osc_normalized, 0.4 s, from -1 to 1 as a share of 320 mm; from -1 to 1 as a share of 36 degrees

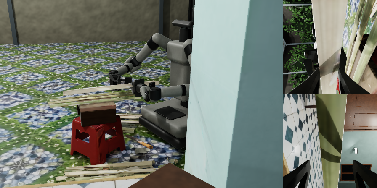R 521 11 490, 42 91 -1, 2 1 100, 58. L 436 61 491, -1 -99 -11, 2 11 -99, 25. Camera 1286 1455 1032, -52 -78 -34, -84 55 0

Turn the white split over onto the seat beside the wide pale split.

[0.003, -0.004, -0.004, 0.002, 0.000, 0.000, -0.29, 0.000, 0.000, 0.000, 0.000, 0.000, 0.000, 1.00]
